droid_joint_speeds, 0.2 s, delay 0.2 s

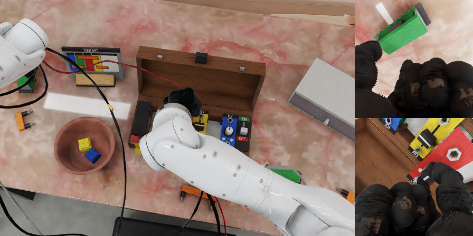R joints -50 -76 18 -96 -89 31 73, 436 12 122, 0 0 -100, -100 2 0, 18, tips 15 -129 196, 10 -162 195, 8 -122 129, 21 -120 123, 31 -118 111. L joints 7 -45 32 -58 -79 59 26, 529 501 101, 37 -14 -92, -14 97 -20, 45, tips -16 114 192, -14 174 195, -1 122 126, 9 123 120, 18 125 101. Camera 85 -24 957, 38 6 -93, 15 -99 0

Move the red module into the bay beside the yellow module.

[-0.03, -0.02, -0.02, 0.07, 0.00, 0.02, -0.07, 0.91, 0.000, 0.000, 0.000, 0.000, 0.000, 0.000, 0.000, 0.000, 0.000, 0.000, 0.000, 0.000, 0.000, 0.000, 0.000, 0.00, 0.00, 0.00, 0.00, 0.00, 0.00, 0.00, 0.50, 0.000, 0.000, 0.000, 0.000, 0.000, 0.000, 0.000, 0.000, 0.000, 0.000, 0.000, 0.000, 0.000, 0.000, 0.000]
